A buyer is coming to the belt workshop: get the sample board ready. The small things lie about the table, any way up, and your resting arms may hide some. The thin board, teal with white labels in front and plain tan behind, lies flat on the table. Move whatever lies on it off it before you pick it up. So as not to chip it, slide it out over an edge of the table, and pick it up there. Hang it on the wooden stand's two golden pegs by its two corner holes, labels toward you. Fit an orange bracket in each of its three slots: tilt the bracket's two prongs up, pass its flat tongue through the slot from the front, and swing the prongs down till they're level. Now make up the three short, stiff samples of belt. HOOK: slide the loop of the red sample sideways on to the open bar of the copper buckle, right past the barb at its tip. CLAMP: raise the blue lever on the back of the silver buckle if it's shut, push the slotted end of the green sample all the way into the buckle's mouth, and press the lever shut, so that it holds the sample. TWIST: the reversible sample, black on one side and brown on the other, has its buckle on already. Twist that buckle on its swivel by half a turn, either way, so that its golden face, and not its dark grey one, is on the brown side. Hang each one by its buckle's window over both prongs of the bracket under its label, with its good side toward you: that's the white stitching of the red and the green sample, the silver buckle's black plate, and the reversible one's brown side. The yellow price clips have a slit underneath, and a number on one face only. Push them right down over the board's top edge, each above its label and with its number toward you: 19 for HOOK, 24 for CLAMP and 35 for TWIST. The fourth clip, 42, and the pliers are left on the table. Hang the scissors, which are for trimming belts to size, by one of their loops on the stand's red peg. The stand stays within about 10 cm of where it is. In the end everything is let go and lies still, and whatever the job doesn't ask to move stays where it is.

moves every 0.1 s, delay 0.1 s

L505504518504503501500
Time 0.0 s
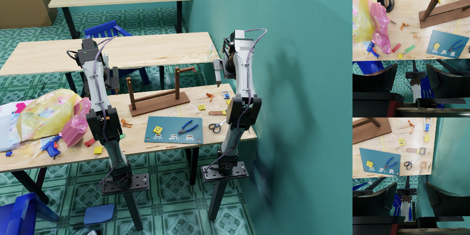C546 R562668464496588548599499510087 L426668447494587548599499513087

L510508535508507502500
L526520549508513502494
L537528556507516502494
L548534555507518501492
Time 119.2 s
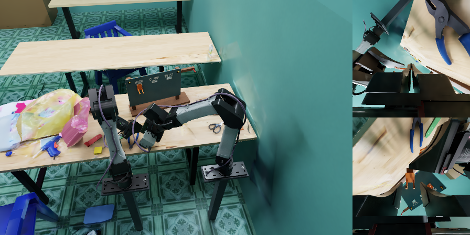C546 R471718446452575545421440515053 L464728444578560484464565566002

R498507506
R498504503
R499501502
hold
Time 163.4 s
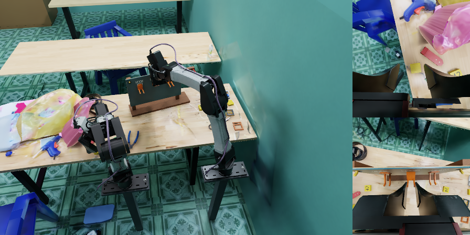C546 R477693500474558577595499533023 L397729421423564503508505600074

R493476509526498512490
R494475508526498511490
R495475507526499511490
R496474506527499512490
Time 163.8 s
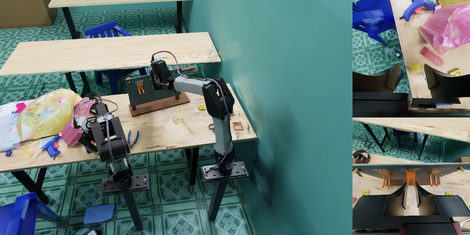C546 R477694499471542586594499533023 L397729421423564503508505600074

R496473505527499512490
R497473504527498512490
R498472503527498512490
R498477502526498511490
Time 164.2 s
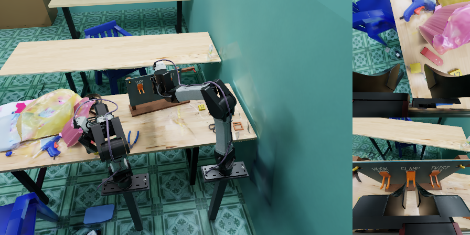C546 R477696499469525592595499532023 L397729421423564503508505600074

R498483502525498509490
R498485502524499509490
R498487500523499508490
R498487499522499508490
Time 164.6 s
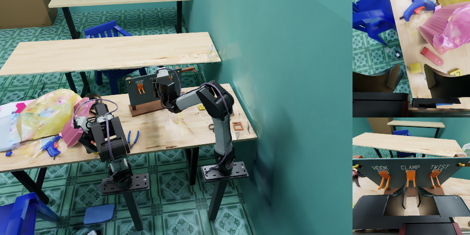C546 R477698499468507594595500533023 L397729421423564503508505600074

R498489498520498507490
R497489499518498506490
R496490499515497506490
R496494499511497504490
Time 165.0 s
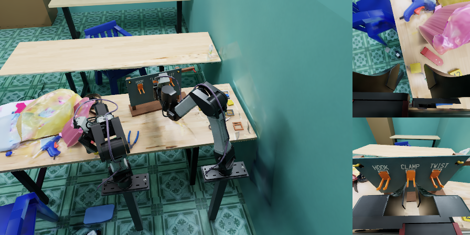C546 R477699499469492595595501532023 L397729421423564503508505600074

R497498500507497502490
R497498499505496500490
R497499498504496499490
R497498498504496499490
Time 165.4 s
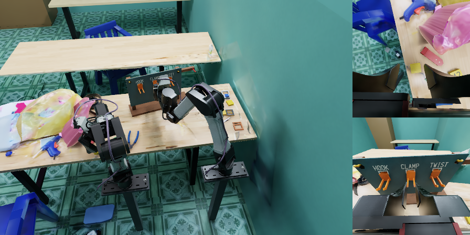C546 R477699500469488594595503531023 L397729421423564503508505600074

R497498498504496499490
R497498498504496498490
R497498498503496498490
R496498498503496499490
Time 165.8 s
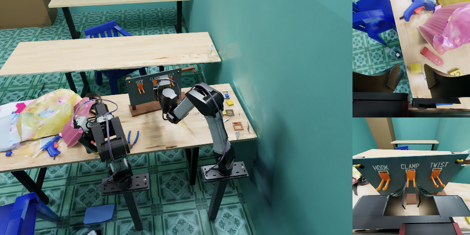C546 R477699500469487594595503531023 L397729421423564503508505600074

R495498498502496499490
R495498498502496500490
R495497498501497500490
R498497499
